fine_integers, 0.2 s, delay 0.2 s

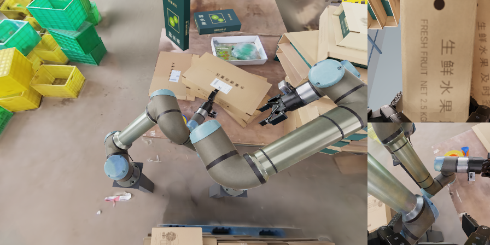R 217 -347 733, -11 56 -82, 93 -24 -29, 88. L 535 -202 471, 87 -49 -1, -1 0 -100, 87. Camera -170 -31 1363, 47 3 -88, 7 -100 0
21681,-34711,73274,-20910,-14858,-3376,8759,53550,-20196,47148,-9295,15822,-15724,8717

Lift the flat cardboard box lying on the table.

21674,-34709,73284,-20910,-14859,-3377,8353,53769,-20262,47049,-9302,15846,-15703,8341
